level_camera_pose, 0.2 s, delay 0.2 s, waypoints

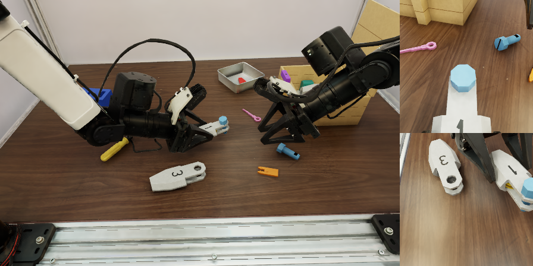R 127 353 395, -77 64 -2, 4 7 100, 37. L -3 389 450, 87 40 28, 30 2 -95, 43. Camera 454, -2 66 75, 100 3 0
R532588349423564498504507600037 L499597362587540528530502405043

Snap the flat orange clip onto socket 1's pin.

R550594339440579509517501599037 L499599361586544525528500404000
